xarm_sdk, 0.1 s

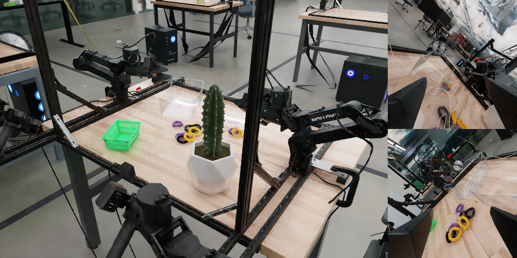R 43 -188 168, 18 98 -10, 72 -20 -66, 73. L 85 224 199, 41 -91 -2, -64 -31 70, 74. Camera -941 -711 695, 69 53 -50, 61 -80 0
right.set_servo_cartesian([42.9, -187.5, 167.5, -98.7, -48.1, -3.7])
right.set_gripper_position(773)
left.set_servo_cartesian([85.5, 224.0, 198.5, 91.8, -45.2, 23.2])
left.set_gripper_position(779)

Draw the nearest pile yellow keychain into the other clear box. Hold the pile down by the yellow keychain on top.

right.set_servo_cartesian([27.1, -171.6, 154.3, -108.2, -52.8, 9.1])
right.set_gripper_position(678)
left.set_servo_cartesian([70.4, 201.9, 189.9, 100.3, -48.5, 18.4])
left.set_gripper_position(686)
